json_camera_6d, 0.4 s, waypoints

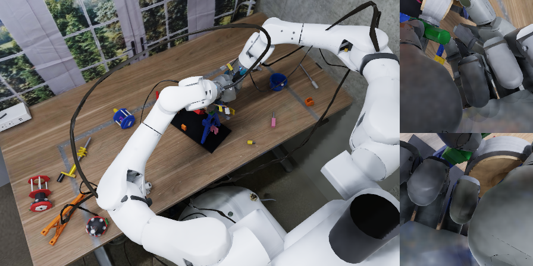R 24 -111 1093, -59 81 -4, -24 -22 -95, 86, tips -72 -105 237, -71 -209 236, -24 -130 145, -1 -129 144, 15 -131 138. L 48 -103 1050, -42 15 90, 66 -63 41, 27, tips -55 150 221, -55 186 221, -26 152 124, -7 162 127, 13 158 114. Camera 1093, 0 -50 -87
{"right": {"position": [0.024, -0.111, 1.093], "rotation": [0.771, 0.549, -0.322, -0.239, -0.219, -0.946], "gripper": 0.086, "thumb": [-0.072, -0.105, 0.237], "index": [-0.071, -0.209, 0.236], "middle": [-0.024, -0.130, 0.145], "ring": [-0.001, -0.129, 0.144], "little": [0.015, -0.131, 0.138]}, "left": {"position": [0.048, -0.103, 1.050], "rotation": [-0.626, -0.762, -0.165, 0.657, -0.630, 0.414], "gripper": 0.027, "thumb": [-0.055, 0.150, 0.221], "index": [-0.055, 0.186, 0.221], "middle": [-0.026, 0.152, 0.124], "ring": [-0.007, 0.162, 0.127], "little": [0.013, 0.158, 0.114]}}

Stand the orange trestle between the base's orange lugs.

{"right": {"position": [0.020, -0.114, 1.090], "rotation": [0.771, 0.554, -0.315, -0.230, -0.220, -0.948], "gripper": 0.088, "thumb": [-0.072, -0.105, 0.237], "index": [-0.071, -0.208, 0.236], "middle": [-0.024, -0.130, 0.145], "ring": [-0.001, -0.129, 0.144], "little": [0.015, -0.132, 0.138]}, "left": {"position": [0.050, -0.106, 1.048], "rotation": [-0.627, -0.761, -0.166, 0.659, -0.632, 0.407], "gripper": 0.030, "thumb": [-0.055, 0.151, 0.221], "index": [-0.055, 0.185, 0.221], "middle": [-0.026, 0.152, 0.124], "ring": [-0.007, 0.162, 0.127], "little": [0.013, 0.158, 0.114]}}
